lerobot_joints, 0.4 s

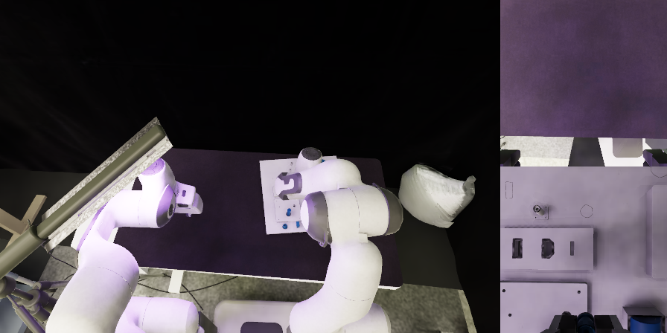R joints 0 21 3 -131 0 153 43, 531 -218 89, 1 2 -100, 9 -100 -2, 11. L joints -1 -39 0 -159 1 120 46, 328 243 305, 0 1 -100, -5 -100 -1, 78. Camera -102 -42 1215, 56 3 -83, 2 -100 -3
{"right_j1.pos": 0.4, "right_j2.pos": 20.9, "right_j3.pos": 2.9, "right_j4.pos": -131.4, "right_j5.pos": 0.4, "right_j6.pos": 152.9, "right_j7.pos": 42.5, "right_grip.pos": 15, "left_j1.pos": -0.9, "left_j2.pos": -38.9, "left_j3.pos": -0.4, "left_j4.pos": -158.6, "left_j5.pos": 0.7, "left_j6.pos": 119.6, "left_j7.pos": 45.9, "left_grip.pos": 100}

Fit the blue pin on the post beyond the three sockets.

{"right_j1.pos": 5.7, "right_j2.pos": 31.6, "right_j3.pos": 1.8, "right_j4.pos": -114.8, "right_j5.pos": -1.8, "right_j6.pos": 146.7, "right_j7.pos": 49.1, "right_grip.pos": 0, "left_j1.pos": -0.9, "left_j2.pos": -38.9, "left_j3.pos": -0.4, "left_j4.pos": -158.6, "left_j5.pos": 0.7, "left_j6.pos": 119.6, "left_j7.pos": 45.9, "left_grip.pos": 100}
